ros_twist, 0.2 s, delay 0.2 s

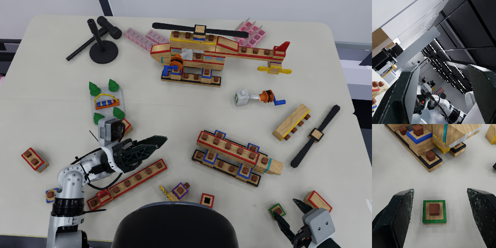R 135 -244 65, 76 42 -50, 49 -87 1, 55. L 238 54 219, 17 -86 47, -61 28 74, 49. Camera 63 -5 700, 42 1 -91, 1 -100 0

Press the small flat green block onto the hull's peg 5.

right_twist: {linear: {x: -0.001, y: 0.002, z: 0.000}, angular: {x: 0.03, y: 0.00, z: 0.00}}
right_gripper: {position: 0.056}
left_twist: {linear: {x: 0.000, y: 0.000, z: 0.000}, angular: {x: 0.00, y: 0.00, z: 0.00}}
left_gripper: {position: 0.049}
